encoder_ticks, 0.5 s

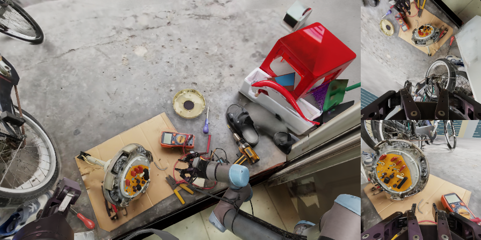R joints -54 -105 -130 17 105 168, 518 -5 167, 45 65 -61, 82 -57 1, 39. L joints -82 -72 -61 -96 100 -35, 393 270 719, 62 26 -74, -64 72 -27, 57. Camera 302 50 1138, 41 -11 -91, -26 -97 0
1436,853,565,2236,3243,3965,39,1115,1228,1352,953,3186,1646,57

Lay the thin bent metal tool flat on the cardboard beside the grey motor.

1433,865,562,2227,3245,3963,39,1115,1228,1352,953,3186,1646,57
